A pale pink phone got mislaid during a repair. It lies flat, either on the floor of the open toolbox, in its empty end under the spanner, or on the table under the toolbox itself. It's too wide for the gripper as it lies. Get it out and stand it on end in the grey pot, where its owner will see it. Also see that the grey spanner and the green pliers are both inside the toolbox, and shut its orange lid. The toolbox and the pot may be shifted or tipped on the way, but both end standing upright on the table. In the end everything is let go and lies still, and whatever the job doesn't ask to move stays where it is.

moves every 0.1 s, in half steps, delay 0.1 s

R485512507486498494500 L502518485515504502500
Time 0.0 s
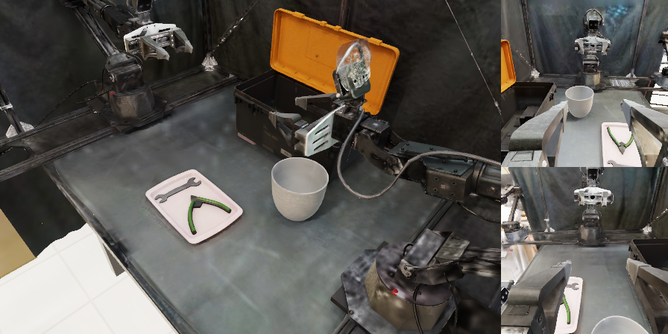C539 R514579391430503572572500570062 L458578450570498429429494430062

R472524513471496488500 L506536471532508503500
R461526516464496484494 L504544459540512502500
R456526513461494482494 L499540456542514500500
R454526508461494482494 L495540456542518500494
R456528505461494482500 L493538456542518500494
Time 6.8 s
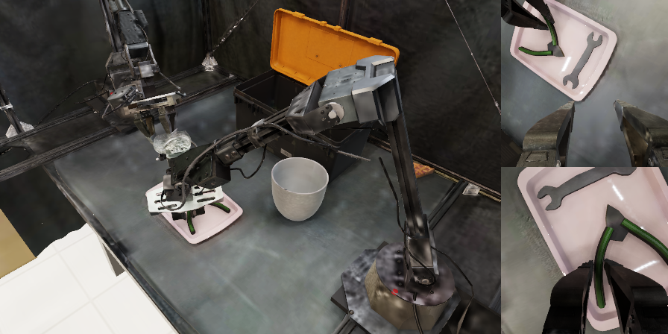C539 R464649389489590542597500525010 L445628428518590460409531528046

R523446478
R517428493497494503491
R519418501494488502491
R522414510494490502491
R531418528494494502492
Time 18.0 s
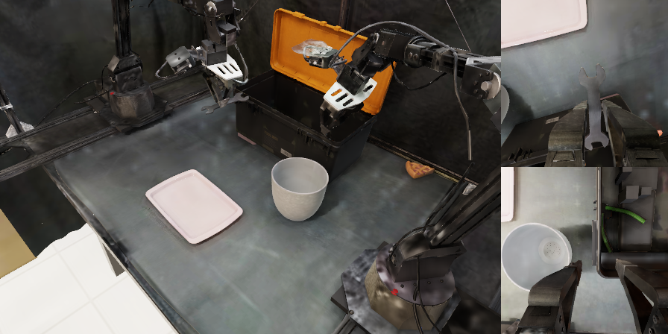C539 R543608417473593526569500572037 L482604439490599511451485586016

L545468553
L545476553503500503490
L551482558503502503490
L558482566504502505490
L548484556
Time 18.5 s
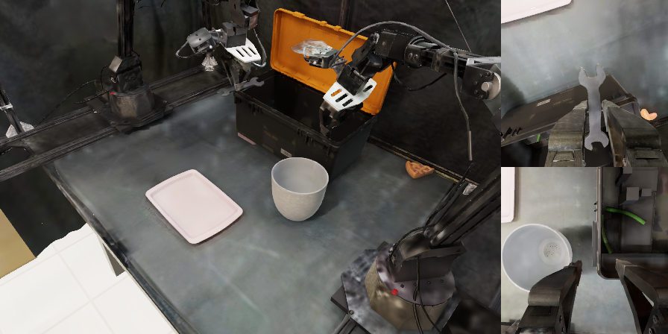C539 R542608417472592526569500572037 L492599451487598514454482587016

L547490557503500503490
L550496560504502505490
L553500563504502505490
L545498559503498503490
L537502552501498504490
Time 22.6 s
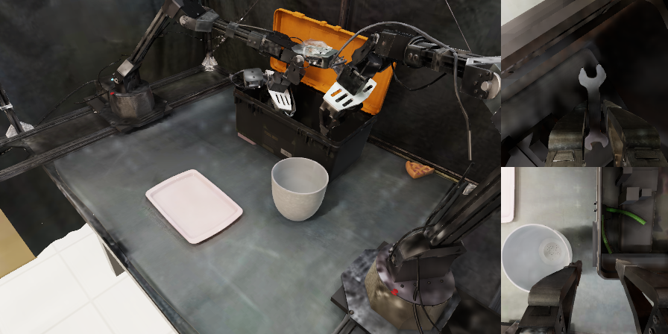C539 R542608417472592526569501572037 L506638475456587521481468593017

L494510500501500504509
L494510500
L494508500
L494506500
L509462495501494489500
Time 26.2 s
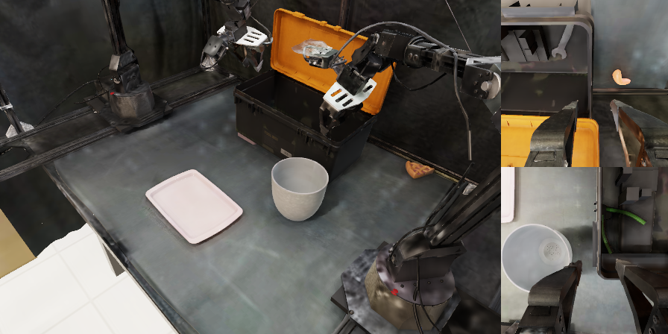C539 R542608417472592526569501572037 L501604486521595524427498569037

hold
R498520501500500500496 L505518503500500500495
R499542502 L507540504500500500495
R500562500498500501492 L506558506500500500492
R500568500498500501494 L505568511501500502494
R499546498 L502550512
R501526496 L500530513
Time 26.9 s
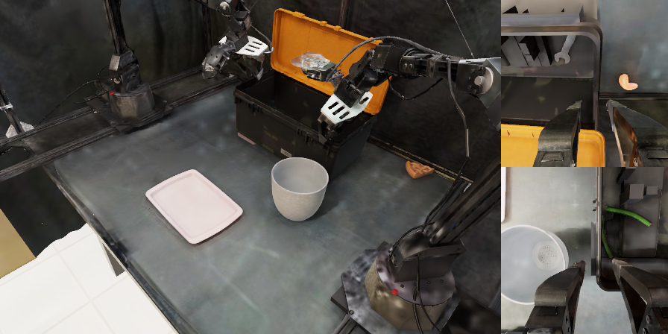C539 R542616418472592527569500572029 L502611485524594523429501570028

R502514493 L499518511
R502512493 L497516511502496506500
R502510493498500499471 L497514511501496504472
R503510495498500499471 L497514511501496504472
R501508496498500499485 L497510509501498504486
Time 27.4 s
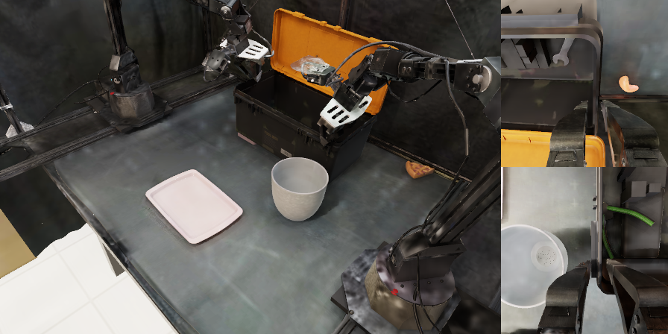C539 R542618418471592527569500572011 L502613487523594524428500569005

R501506498498500499490 L501508502501500502495
R501506498498500499490 L501506502501500502495
R501506498498500499490 L501506502501500502495
R503506495500500500490 L502500499503500503495
R505504494503500503490 L503494497504500505495
R514504483 L512490486504500505495
R521504473 L522486475504500505496
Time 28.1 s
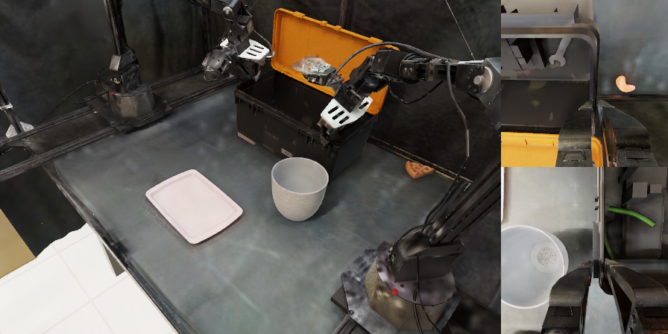C539 R542618418470591529570500572011 L503613487520595526427496569005

R534504454500500500490 L535486456
R540504440 L544486445
R548504429 L551486434
R548506425 L554484431
R500500500500500500490 L500500500500500500496
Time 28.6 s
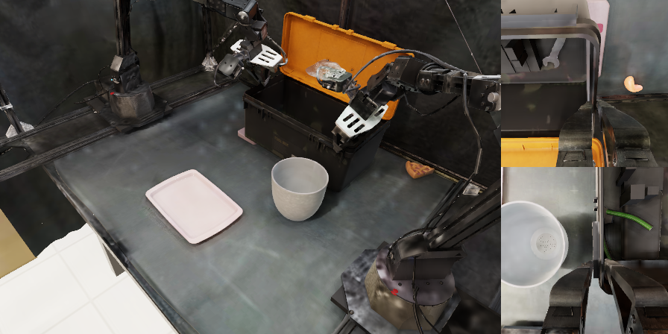C539 R549617411470590531570499571011 L510614480515595528427492567004

R500500500 L500500500500500500496
R488500510 L498496515
R483502526 L495498525503496503496
R486500523 L494498527
R488500514 L496496516
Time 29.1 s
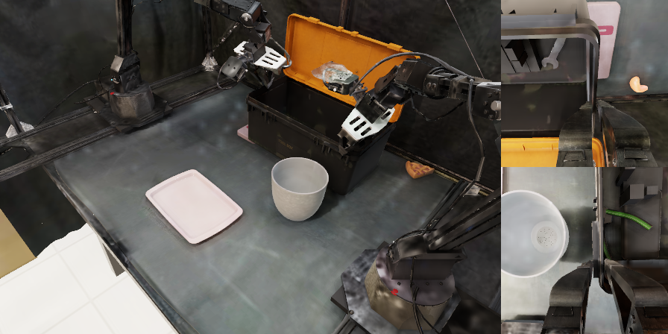C539 R551617409470590531571499570011 L511614478516595528427492568004

R490500507 L497496509
R490500507 L497496509
R490502507 L497496509
R489506505502496499514 L496488507
R492508507 L498482507
R494506500 L501478502
R496502493500498500491 L504476499
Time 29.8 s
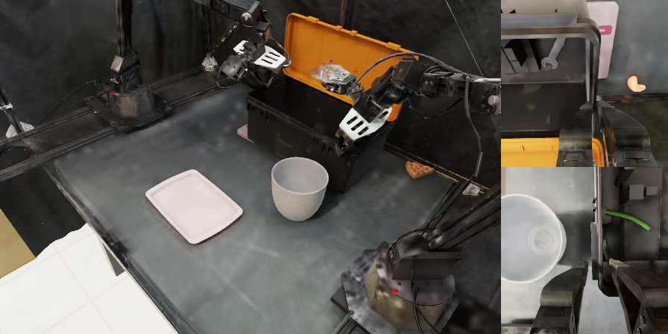C539 R550619410471590531571498571023 L510614479514595528427491567004

R500500485500498500490 L514478490
R502496480501498502494 L521480481
R509494474 L529480470
R511496467 L533480463498502494496
R512498463 L535482456498502492496
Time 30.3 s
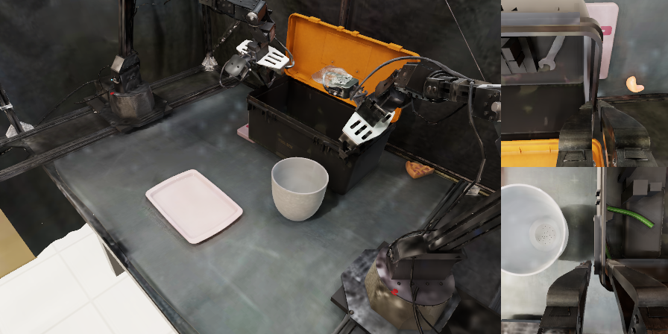C539 R552619406471590531570498571014 L512614478511595529426488566004

R513498461 L537482451498502492496
R513500459 L538486447497502490496
R513498459498500501500 L538488445497502490496
R513498461496500499500 L538492445495504489496
R513500461493500498500 L538494445493504485496
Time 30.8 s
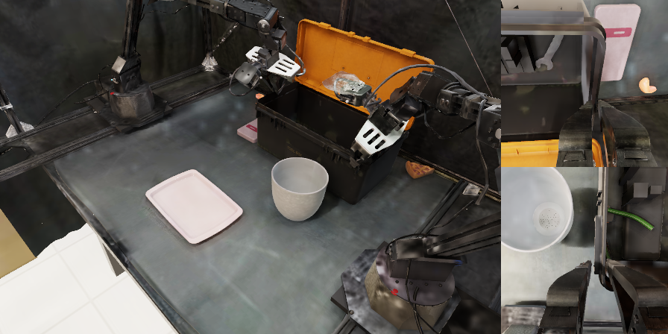C539 R556619399471591531570498571014 L518616471512595529426488567004

R516500464492500494500 L538496445491504484496
R519500467492500494500 L538496445490504482496
R519500471490500495500 L534498448488504483496
R518500476490500495500 L530506447489504485496
R513500481492500494500 L523512451490506486496
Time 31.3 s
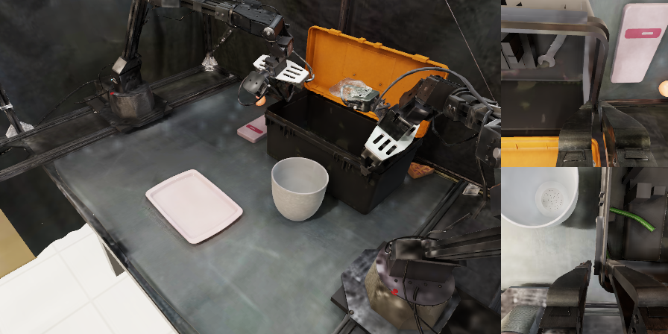C539 R560619392476594525570499571014 L525618465520595526426497567005

R510500484493500496500 L517516453490506488496
R506498492 L508516458492506494496
R501498498 L500514465495504497496
R500496500500502500520 L496514466496504499527
R498496501500500500520 L496514466496504499527
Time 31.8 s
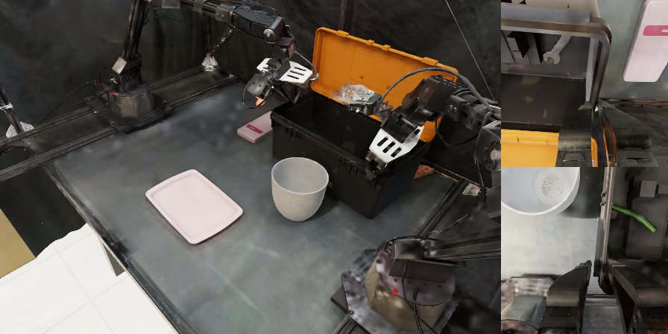C539 R562619390478595522570500571018 L528619463525594523427502568008

R498496501500500500512 L495508468496504499520
L496494478
L498494486
R499496502 L500494494
R499496502 L501492498
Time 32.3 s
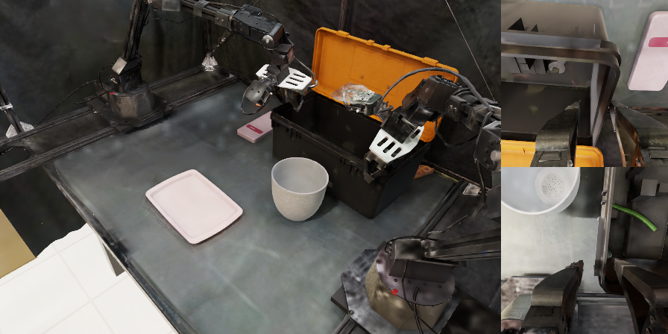C539 R562619390478595522570500571033 L527621459524595521428503569031

R516458497 L491452505
R533420492 L482414510
R534410509501502498505 L475414535495502504500
R524418530504504493505 L471440557492504507500
R511430543504500493500 L472468573491502511500
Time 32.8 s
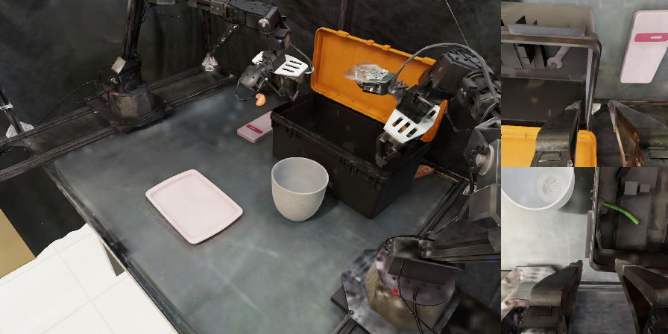C539 R567605391480595524571498570037 L523611462522596519430502571031

R503434545503498491505 L474494585491498513506
R500434548502496487500 L471512584492498515506
R496434549502496487500 L471522578492498515500
R494432550504494484505 L475530575491498517500
R492432548505496482500 L478540573491496517500
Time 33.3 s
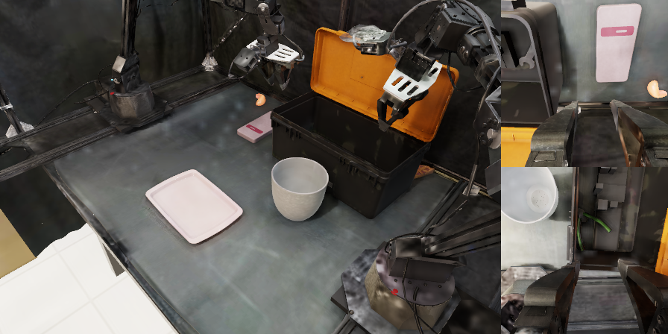C539 R567591402488596525570490571043 L517615478510599513430498571037

R491432547504494480500 L484542570488496516500
R492434550504496478500 L493548567490496516507
R495432552506498477500 L501552565490496514507
R495434554506498477500 L504562561490496516500
R497440559508500477508 L514566560490496514500
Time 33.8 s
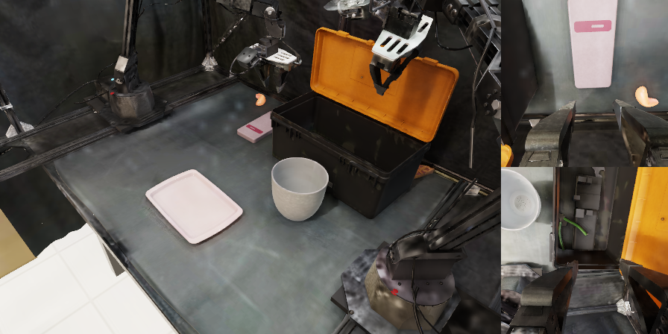C539 R566578412501596528566479572046 L516623490501600506429496570043

R498444563507502475508 L522566560489496512500
R499448565507504475505 L529560556490496509500
R502460570508504477505 L540556555492496507506
R506468575508506479505 L543554552493496504506
R510474574507508481500 L542548550492496502500
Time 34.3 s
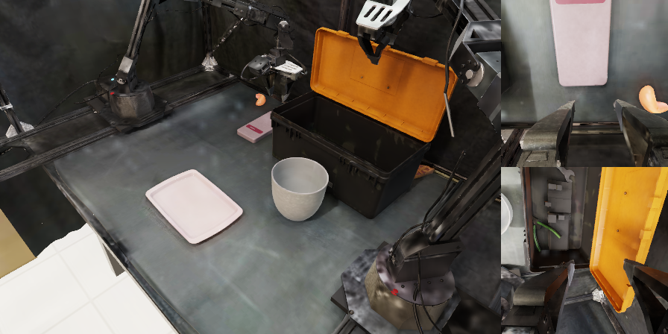C539 R566567428519593532563463569057 L522638502493600499428496569048

R505480551504506486500 L530532537494498502500
R506488540503504491505 L515516523
R507494538503504491505 L507506510
R509496535504504493500 L502502506
R507496529504504493500 L502500506
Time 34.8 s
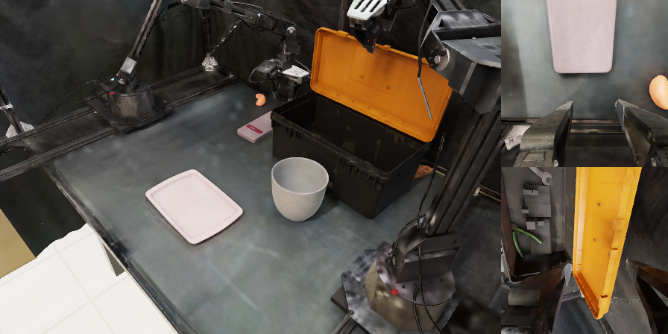C539 R567566438527591531562458567061 L526642506493600497427497569049

R507492523505504494500 L502500506
R506492519505502494500 L500502506
R505492515505502496500 L502500508
R505492515505502496500 L500500506
R505492517505502496500 L501498504
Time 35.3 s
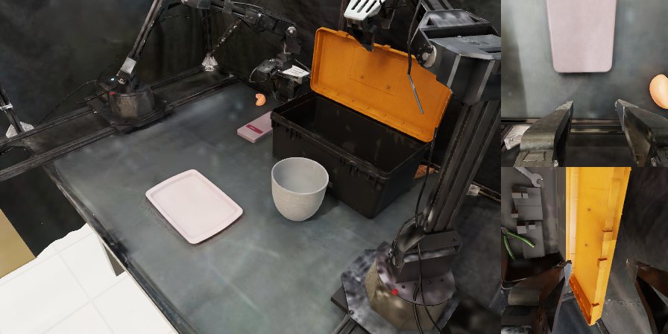C539 R568567443531590531562456565061 L526642506493600497427497569049

R505490515505504494500
R505490509503504497500
R502488501
R502488499
R501488498
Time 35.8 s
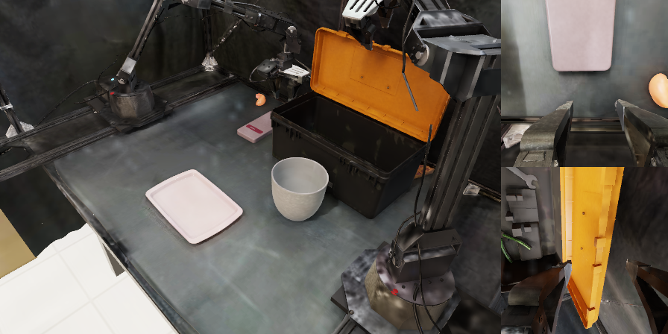C539 R569567445532589531562455564061 L526642506493600497427497569049

R501490498
R501490498
R501490498
R499490498
R499490498
R499492498
R499494498
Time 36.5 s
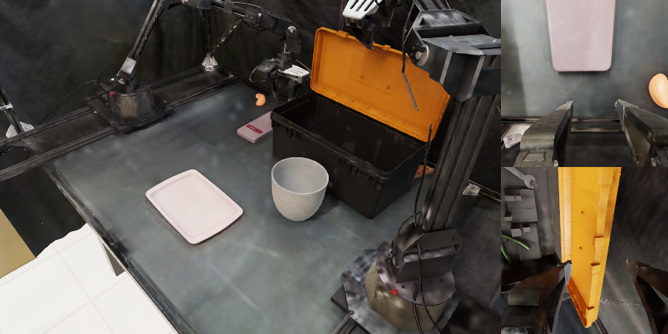C539 R569567445533589532562454564061 L526642506493600497427497569049

R499496498
hold
hold
hold
hold
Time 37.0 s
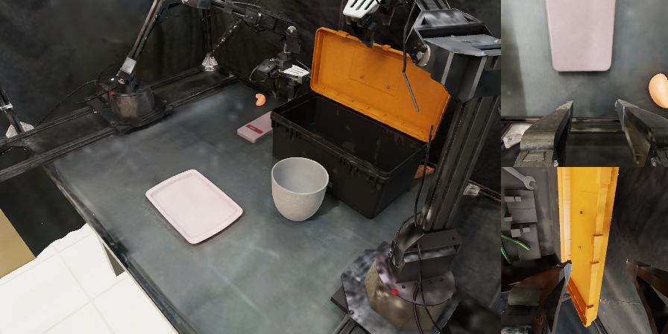C539 R569566445533589533562454563061 L526642506493600497427497569049

hold
L500524487499500498500
L503546476499502496500
L497556470
L492556467498504501500
L492536473
L493520483
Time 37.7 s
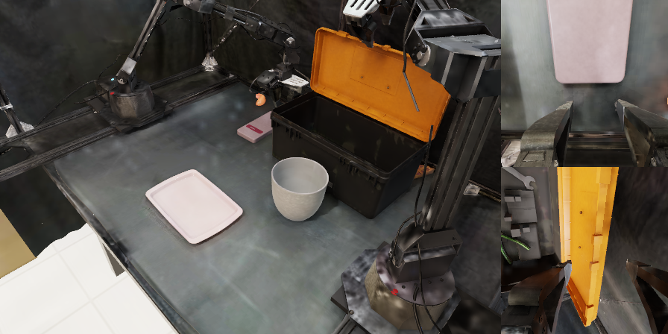C539 R569566445533589533562454563061 L527650503495600496428499570049

L485508484
L477508478
L475502466498504501500
L477494459499508498500
L469492445499514498500
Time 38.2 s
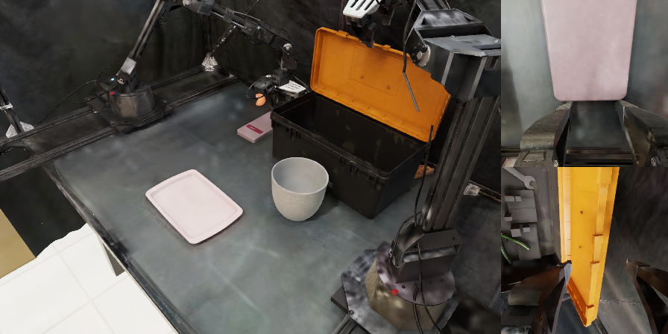C539 R569566445533589532562454563061 L523652500494600496429499571049

L462492436500518500500
L452492425500520500500
L445492423499522498500
L457492440499518498500
L452492446499516498500
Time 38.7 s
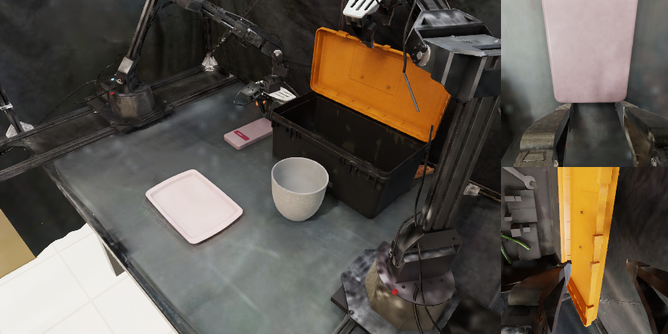C539 R569566445533589532562454563061 L515652487494600497439499579049

L444494446500516500500
L453494454498512501500
R492508528500504500500 L451494454498512501500
R481516554501508502500 L448494459500510500500
R474522573500512500500 L443496457500510500500
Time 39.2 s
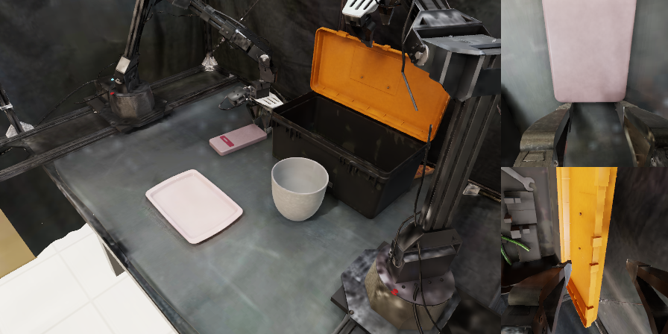C539 R568567448533589532564454562061 L506651478494600497445499584049

R483546560498508501500 L434498453500508500500
R496566543497504503500 L425498452500506500500
R504554528 L441498464
R491552505501500498500 L437498465
R479552485504502493500 L429498465
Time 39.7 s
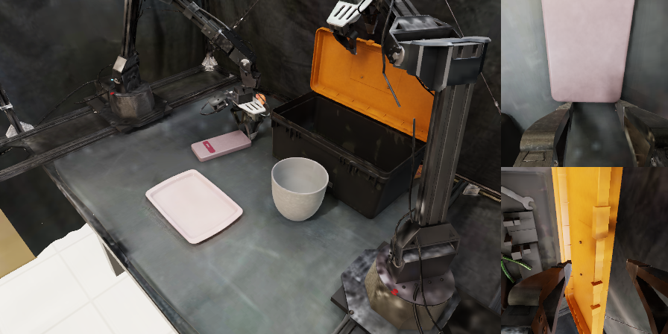C539 R565577456533590530567456560061 L494651470494600497449499586049

R476532482505500494500 L438500469
R459514469510498491495 L436500469500500500500
R449512457510498486495 L431502471500496500500
R448510459510496486500 L437502473
R446518460512496486500 L432502470501496502500
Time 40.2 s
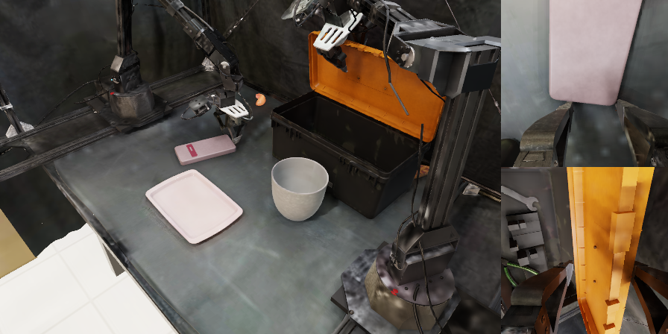C539 R557584449540585535564447556058 L481650464495600497447500585049

R450526459514498483500 L427504472501492502500
R457524463512498484500 L432504477501492502500
R458534465512496484500 L427504474499492502500
R462542465516498483500 L423504473499488502500
R470538471512498484500 L432504477501490502500
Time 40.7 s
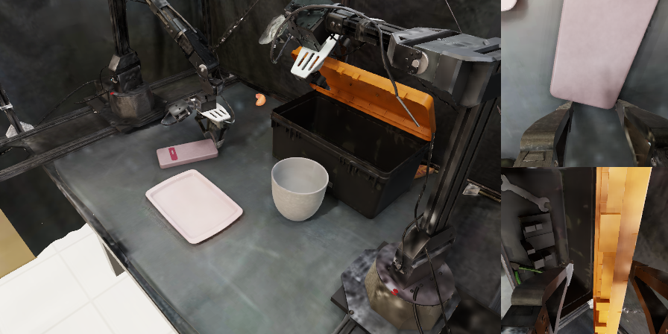C539 R547591441548577542558436550058 L469650458495600496440500580049

R474542477512498484500 L427506474501488502500
R477548480514498483500 L422506471501484502500
R481540487510498486500 L432506477501488502500
R484544490509498487500 L429506473501486502500
R489552491508500485500 L425506473501480502500
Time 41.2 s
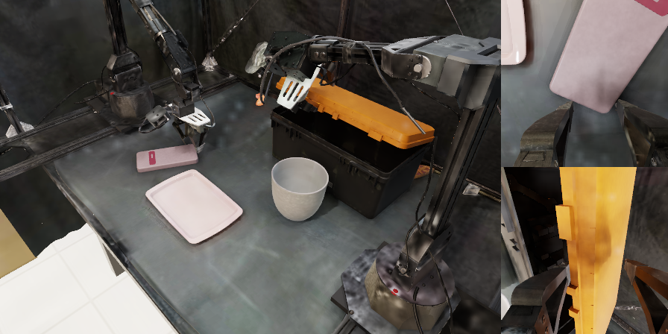C539 R542600436554568549552427544058 L456650452496600495430501572049

R490546495506498486500 L434506474502484501500
R484530488503498489500 L431506471503484503500
R476518482502498491500 L428508470503480503500
R476512482502498493500 L437508473501484502500
R470498476500498494500 L436508469501484502500
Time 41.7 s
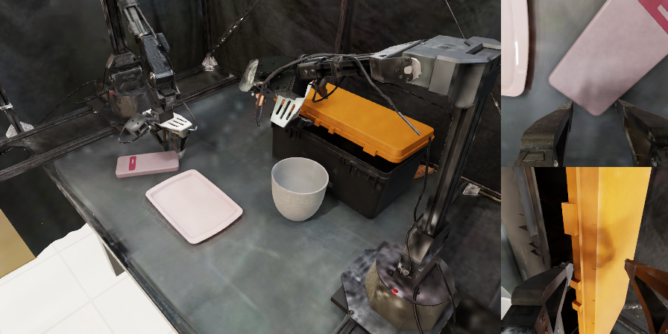C539 R538606432557564552548423542058 L442650444496600495420500560049

R464484469 L434506461501478502500
R467482474 L441506465502484501500
R471458480498500501500 L447506464502488499500
R476436482497502505500 L455508461502486499500
R477418480496502507500 L451508456500484500500
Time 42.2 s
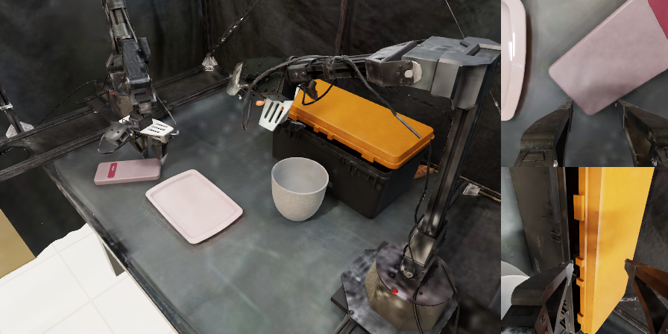C539 R532601426557565550547424545058 L431650436497600494411500546049

R481438487 L465508469500490500500
R510450478501498504500 L466506464500492500500
R534456469501496502500 L464508459502488501500
R549454460499494502500 L456508451502488501500
R561468459498494501500 L460506451502490499500
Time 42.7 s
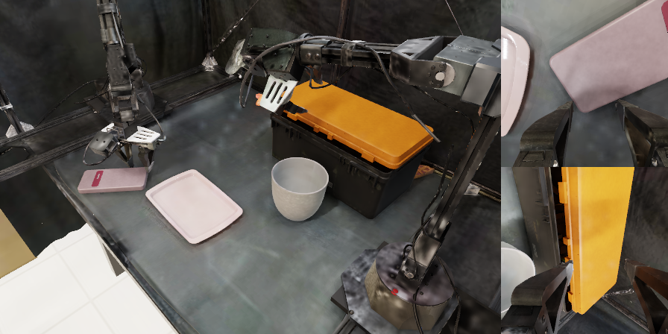C539 R534589420553568551549427547058 L423650427497600494407500536049

R569482458499494498500 L465506454502492499500
R576490460499494496500 L468506455500492500500
R557496474 L477508467
R558496476501496496500 L481506470500498500500
R565496472501494496500 L482506470502496499500
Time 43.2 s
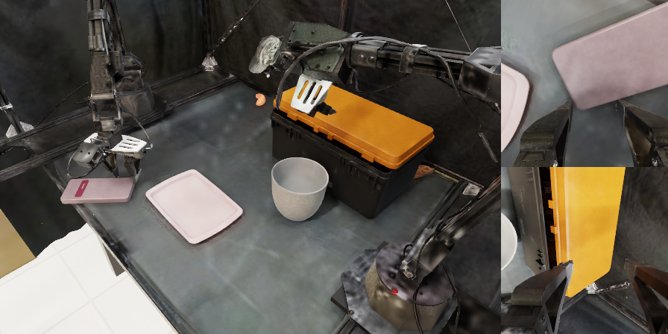C539 R547586411550569553547427550058 L418650419498600493405500530050

R575492465499494496500 L479506467
R558496476 L482506476
R556498477499498496500 L487504479500498500500
R563498473499496496500 L490504482
R573496465499496496500 L488504481
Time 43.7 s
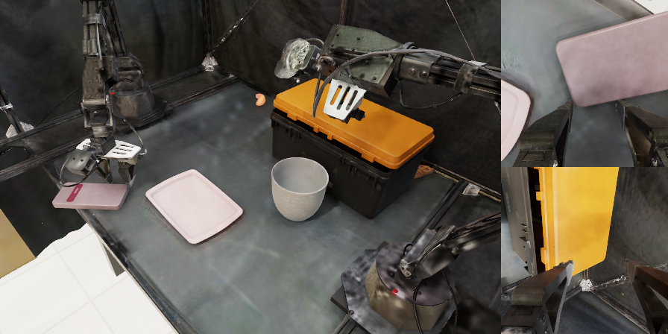C539 R560584404547568556545427551058 L416650414498600494404499528050

R553500476 L489504485
R553502476498498494500 L491504490
R558500472496494495500 L493506496
R571498466497496497500 L493504498
R554500477 L493504498
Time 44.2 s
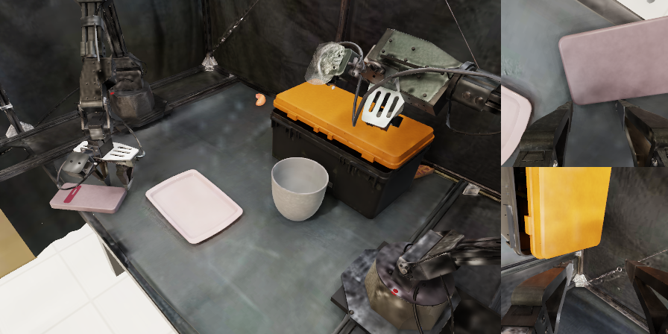C539 R572582397544568559542426553058 L415650413498600494404499527050

R552502478496498495500 L497474503499500496500
R556500472496494495500 L497446511498500492500
R562500471497496497500 L502428512495500491500
R541502483 L497446497491500478500
R516508497 L490470482490500466500
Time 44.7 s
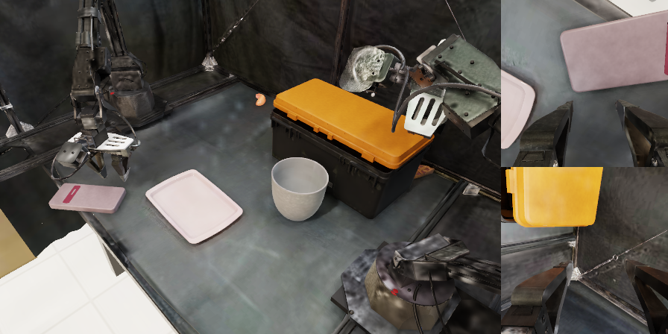C539 R586580389543566562541425552058 L415642414504600493403506525050

R500510506493500498500 L483482472487502458500
R500510508493500496500 L484484467487504456500
R500510508493500496500 L488490468487504456500
R500510508493500496500 L491494469489504455500
R500508508495500497500 L490492467488502453500
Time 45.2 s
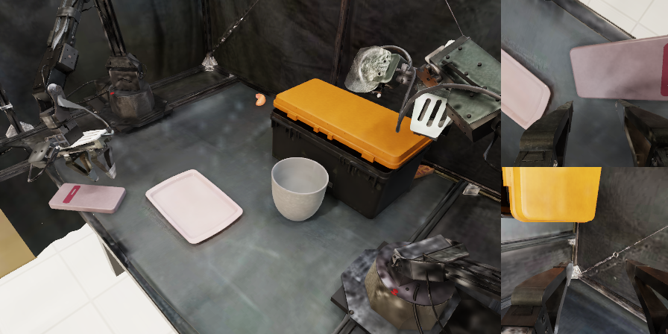C539 R585580389542567561540426553058 L411640408532594485409535523050

R500504506 L488490468488502453500
R501502502 L488490468488502453500
L489488470490502453500
L489488470490502453500
L488486468488500453500
